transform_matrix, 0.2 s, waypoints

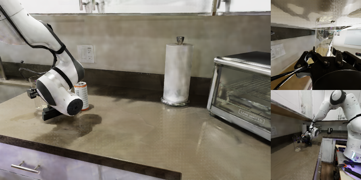R 567 232 107, 31 95 -4, -95 31 1, 70. Camera -1 -548 426, 84 39 -37, 42 -91 0
matrix: -0.024 -0.949 0.313 0.567 -0.037 0.314 0.949 0.232 -0.999 0.011 -0.043 0.107; gripper: 0.070

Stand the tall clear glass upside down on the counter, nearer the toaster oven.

matrix: -0.322 -0.896 0.307 0.564 0.064 0.303 0.951 0.223 -0.945 0.325 -0.040 0.150; gripper: 0.029
